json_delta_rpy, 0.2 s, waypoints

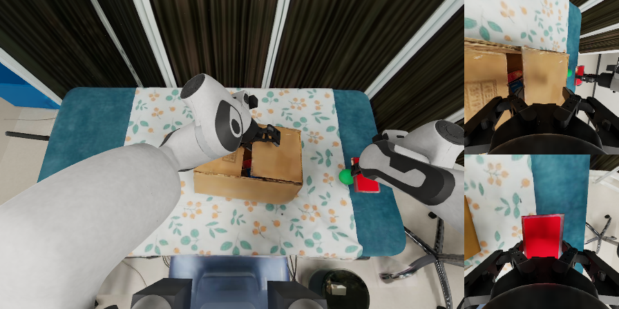R 471 -472 102, 0 0 -100, -8 -100 0, 81. L 528 -100 207, -4 -57 -82, -6 -82 57, 85. Camera 240 -1 850, 37 0 -93, 2 -100 1

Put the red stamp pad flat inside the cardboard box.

{"right": {"position": {"x": -0.3, "y": 0.8, "z": 2.3}, "rotation": {"roll": 0.1, "pitch": 0.0, "yaw": 0.1}, "grip": 0.73}, "left": {"position": {"x": 0.0, "y": 0.0, "z": -0.1}}}
